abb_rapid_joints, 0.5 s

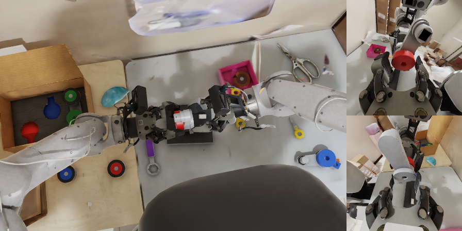R joints -9 -44 -25 -82 -35 -44 -27, 374 -47 206, -6 96 -26, 99 1 -17, 56. L joints 15 -63 35 -66 28 -42 54, 375 -12 208, 0 -100 1, -94 1 35, 61. Camera 183 36 1088, 23 -4 -97, -16 -99 0
T_ROB_R: MoveAbsJ [-8.7,-44.0,-25.4,-81.5,-35.4,-43.5,-27.2], vmax, fine, tool0;
T_ROB_R: g_MoveTo 56.5;
T_ROB_L: MoveAbsJ [15.2,-62.7,34.6,-65.9,27.9,-41.7,53.6], vmax, fine, tool0;
T_ROB_L: g_MoveTo 61.0;

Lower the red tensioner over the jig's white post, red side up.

T_ROB_R: MoveAbsJ [-8.7,-44.0,-25.5,-81.5,-35.5,-43.5,-27.3], vmax, fine, tool0;
T_ROB_R: g_MoveTo 79.7;
T_ROB_L: MoveAbsJ [15.4,-62.7,34.5,-65.9,28.0,-41.5,53.6], vmax, fine, tool0;
T_ROB_L: g_MoveTo 20.5;
